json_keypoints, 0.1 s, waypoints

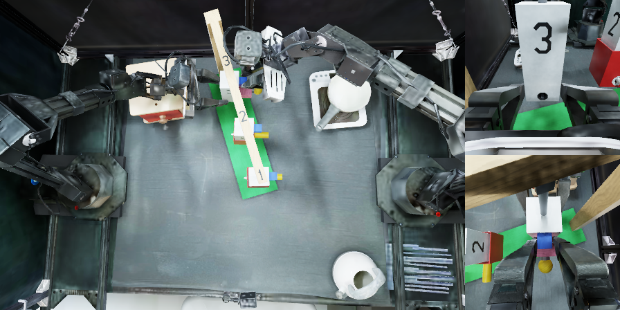R 252 9 223, -2 66 -75, 100 1 -2, 18. L 252 65 140, -1 -97 -24, -100 1 0, 42. Camera 3 2 851, 11 5 -99, 1 -100 -5
{"right": {"points": [254.7, -70.8, 312.9, 233.0, 8.5, 223.4, 271.2, 8.8, 222.5]}, "left": {"points": [253.4, 181.2, 168.7, 221.4, 64.9, 140.5, 283.3, 64.3, 140.5]}}

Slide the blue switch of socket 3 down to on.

{"right": {"points": [254.9, -70.2, 300.4, 238.3, 9.7, 211.3, 267.4, 9.8, 210.7]}, "left": {"points": [253.5, 181.2, 168.8, 226.6, 64.9, 140.3, 278.1, 64.4, 140.6]}}
